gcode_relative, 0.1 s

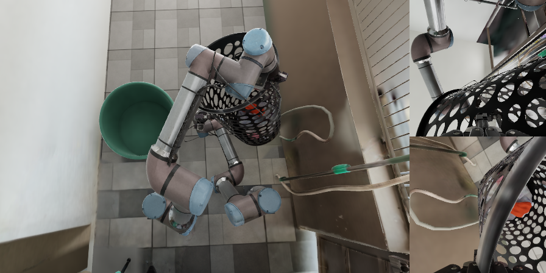R -470 261 908, -7 43 -90, -46 -81 -35, 8. L -481 8 467, 34 28 90, 1 95 -30, 0. Camera -41 -32 1731, -25 1 -97, 4 100 0

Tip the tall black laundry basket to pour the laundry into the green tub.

T1 G91 G1 X-4.6 Y-25.6 Z7.0 A1.3 B-0.7 C1.4 S0.0
T2 G91 G1 X-6.4 Y2.9 Z-6.2 A0.6 B-0.7 C0.0 S0.2
